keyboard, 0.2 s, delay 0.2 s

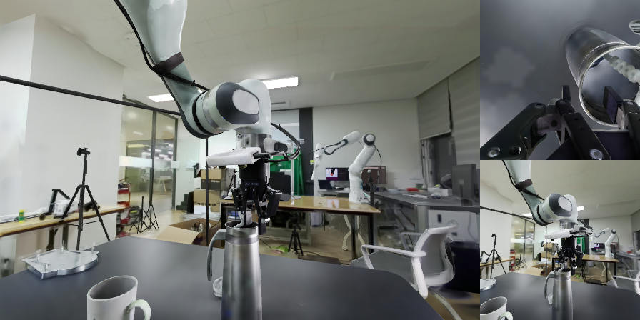R 35 125 469, 1 100 -1, -70 1 71, 36. Camera 352, 0 -7 100, 100 0 0

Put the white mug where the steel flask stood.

> a41 r6 s5 q1
